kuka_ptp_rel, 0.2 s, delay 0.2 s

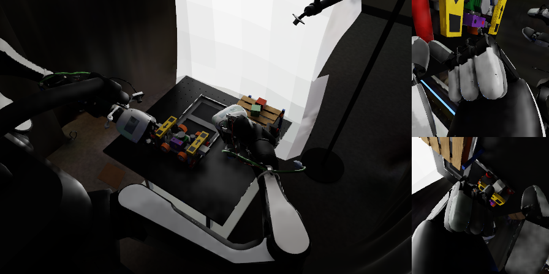R joints -9 -38 48 46 -24 -129, 387 -170 133, -25 23 -94, -68 -74 0, 50, tips 35 108 72, 37 34 78, 23 74 6, 39 72 -7, 54 70 -19. L joints 42 -42 42 74 -37 53, 326 114 65, 0 -1 -100, -7 -100 1, 0, tips 36 -86 69, 35 -60 71, 19 -74 13, 34 -73 -1, 49 -73 -14. Camera -164 -429 899, 55 34 -77, 53 -85 0

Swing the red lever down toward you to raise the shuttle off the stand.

R: GRIP(56.1)
L: PTP_REL {A1 0.60, A2 -0.37, A3 0.17, A4 -0.87, A5 0.00, A6 1.12}
